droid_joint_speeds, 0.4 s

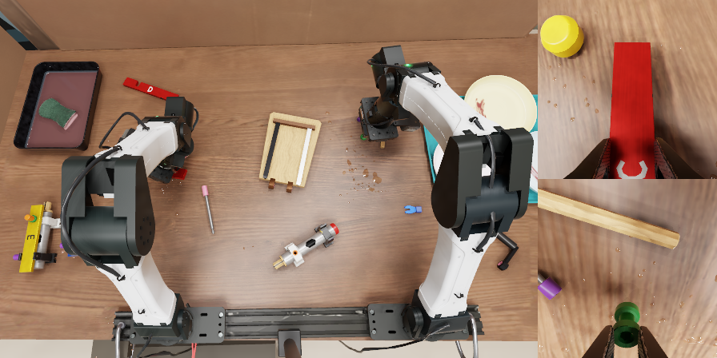R joints 6 126 97 -56 -4 90, 436 -196 51, 8 7 -99, -99 -11 -8, 16. L joints -1 117 71 -42 -37 -73, 361 341 34, 4 59 -81, 95 -26 -15, 26. Camera 63 38 795, 33 2 -95, -2 -100 -3

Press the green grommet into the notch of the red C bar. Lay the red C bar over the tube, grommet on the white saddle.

[0.05, -0.52, -0.71, 0.50, -0.29, -0.09, 1.00, -0.10, -0.05, 0.31, -0.66, 0.44, -0.19, 1.00]
